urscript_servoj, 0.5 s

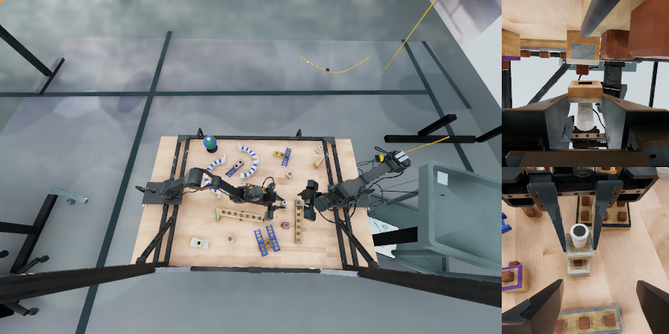R joints 29 56 30 -31 25 32, -50 -210 119, 14 64 -75, 98 -21 0, 54. L joints -3 135 71 48 2 -2, -55 -141 68, -11 -96 -26, 99 -10 -5, 31. Camera -290 22 1046, 41 1 -91, 2 -100 0
servoj([0.4990, 0.9764, 0.5309, -0.5406, 0.4437, 0.5622]) # right
rq_move(81) # right
servoj([-0.0607, 2.3482, 1.2440, 0.8406, 0.0323, -0.0418]) # left
rq_move(155) # left

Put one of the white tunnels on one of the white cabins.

rq_move(78) # right
servoj([-0.0678, 2.3722, 1.2481, 0.8666, 0.0272, -0.0063]) # left
rq_move(255) # left
